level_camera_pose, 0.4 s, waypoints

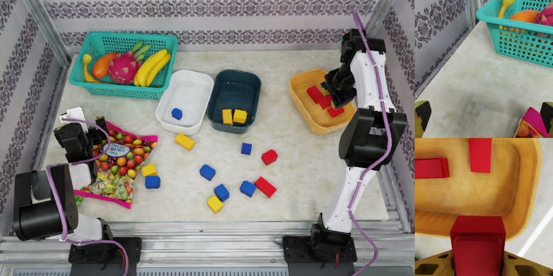R 376 800 590, 1 99 12, 39 10 -91, 31. L -409 845 534, -32 36 88, 94 4 33, 93. Camera 953, -1 87 49, 100 1 0
R594700397501599512539510409031 L398711384468536588594504533093

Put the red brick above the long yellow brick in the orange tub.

R595715412504598520536517408000 L398711384468536587594504533093
